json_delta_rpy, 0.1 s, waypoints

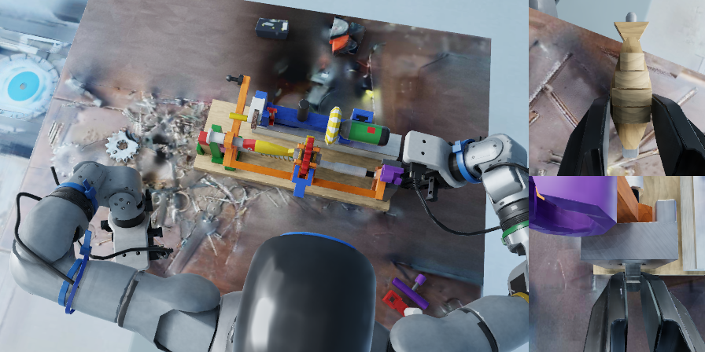R 290 -145 67, -6 57 -82, 99 -4 -10, 10. L 90 278 19, -44 -2 -90, -33 93 14, 27. Camera -1 41 859, 31 6 -95, 19 -98 0

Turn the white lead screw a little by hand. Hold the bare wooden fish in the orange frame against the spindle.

{"right": {"position": {"x": 0.2, "y": -1.8, "z": -2.1}, "rotation": {"roll": -0.2, "pitch": -0.3, "yaw": -0.1}, "grip": 0.00}, "left": {"position": {"x": 0.7, "y": -0.5, "z": 1.2}, "rotation": {"roll": -0.5, "pitch": 0.1, "yaw": -0.2}, "grip": 0.16}}
